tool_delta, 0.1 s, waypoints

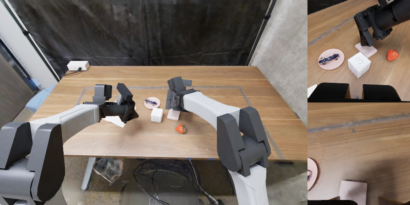R 118 590 504, 14 73 67, 98 0 -20, 73. L -92 542 419, 75 51 43, 52 -5 -85, 0. Camera 637, -1 73 68, 100 2 0

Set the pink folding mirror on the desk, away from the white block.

R499491506494486505501 L500500500500500500500
